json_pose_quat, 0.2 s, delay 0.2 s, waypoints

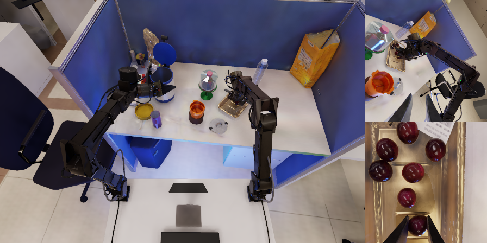R 504 -290 32, 26 -22 -94, -64 -77 1, 24. L 359 67 317, 32 -92 -21, -52 -36 77, 20. Camera -172 12 916, 52 1 -85, 1 -100 -1
{"right": {"position": [0.504, -0.290, 0.032], "rotation": [0.062, 0.927, -0.332, 0.164], "gripper": 0.024}, "left": {"position": [0.359, 0.067, 0.317], "rotation": [0.553, 0.768, -0.127, 0.297], "gripper": 0.020}}

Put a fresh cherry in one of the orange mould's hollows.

{"right": {"position": [0.472, -0.234, 0.108], "rotation": [0.036, 0.968, -0.186, 0.164], "gripper": 0.018}, "left": {"rotation": [0.550, 0.770, -0.128, 0.296]}}
